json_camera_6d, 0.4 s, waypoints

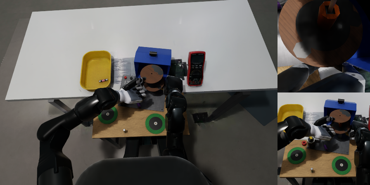R 131 -30 878, -25 15 96, 21 -96 20, 0, tips -6 97 165, -5 126 173, -16 96 119, -34 97 119, -51 98 109. L 30 -61 759, 75 -66 7, 25 39 89, 2, tips -13 102 167, -14 135 174, 1 103 121, 22 107 121, 38 109 117. Camera 853, -5 -40 -91
{"right": {"position": [0.131, -0.030, 0.878], "rotation": [-0.946, -0.249, -0.208, 0.207, -0.957, 0.205], "gripper": 0.000, "thumb": [-0.006, 0.097, 0.165], "index": [-0.005, 0.126, 0.173], "middle": [-0.016, 0.096, 0.119], "ring": [-0.034, 0.097, 0.119], "little": [-0.051, 0.098, 0.109]}, "left": {"position": [0.030, -0.061, 0.759], "rotation": [0.611, 0.648, -0.455, 0.251, 0.387, 0.887], "gripper": 0.002, "thumb": [-0.013, 0.102, 0.167], "index": [-0.014, 0.135, 0.174], "middle": [0.001, 0.103, 0.121], "ring": [0.022, 0.107, 0.121], "little": [0.038, 0.109, 0.117]}}

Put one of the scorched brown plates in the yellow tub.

{"right": {"position": [0.131, -0.026, 0.881], "rotation": [-0.945, -0.255, -0.204, 0.208, -0.952, 0.226], "gripper": 0.000, "thumb": [-0.006, 0.097, 0.165], "index": [-0.005, 0.126, 0.173], "middle": [-0.016, 0.096, 0.119], "ring": [-0.034, 0.097, 0.119], "little": [-0.051, 0.098, 0.109]}, "left": {"position": [0.010, -0.056, 0.748], "rotation": [0.615, 0.698, -0.367, 0.216, 0.299, 0.930], "gripper": 0.000, "thumb": [-0.013, 0.102, 0.167], "index": [-0.014, 0.136, 0.174], "middle": [0.001, 0.103, 0.121], "ring": [0.022, 0.107, 0.121], "little": [0.038, 0.109, 0.117]}}
